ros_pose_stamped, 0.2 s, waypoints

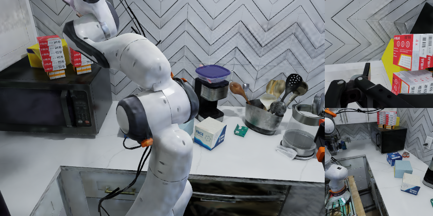R 615 294 625, 88 29 -37, -33 -19 -93, 87. Camera -502 21 835, 86 -5 -51, -5 -100 1
pose: {position: {x: 0.6149, y: 0.2943, z: 0.6249}, orientation: {x: -0.689, y: 0.460, z: -0.348, w: 0.440}}
gripper: {position: 0.0873}

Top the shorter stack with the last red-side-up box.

pose: {position: {x: 0.6168, y: 0.2951, z: 0.6248}, orientation: {x: -0.689, y: 0.460, z: -0.349, w: 0.439}}
gripper: {position: 0.0882}
